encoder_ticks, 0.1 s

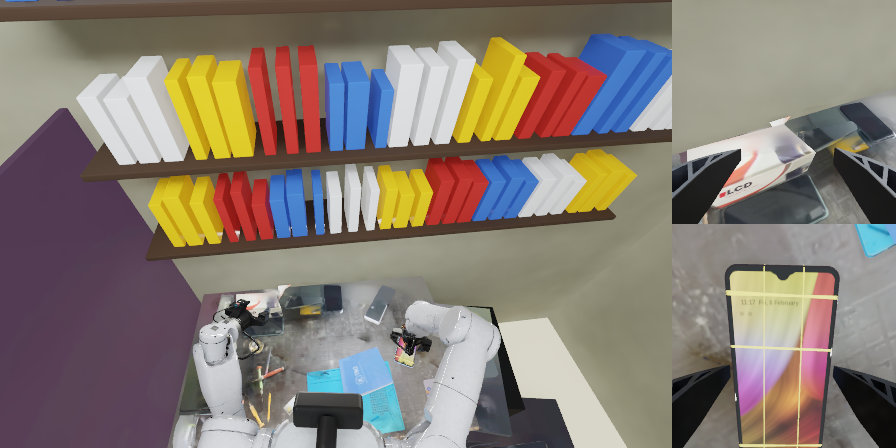R joints 13 -63 -77 -80 -5 -24 17, 426 -291 13, 1 1 -100, 31 95 1, 89. L joints 91 -84 -117 -117 27 53 -63, 469 301 196, 79 -24 -57, -26 -96 3, 90. Camera -51 -19 1253, 67 3 -74, 5 -100 0
2195,1330,1170,1135,1990,1779,2240,89,3085,1093,719,711,2352,2653,1334,90

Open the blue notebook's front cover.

2214,1333,1167,1119,1992,1777,2246,90,3085,1093,719,711,2352,2653,1334,90
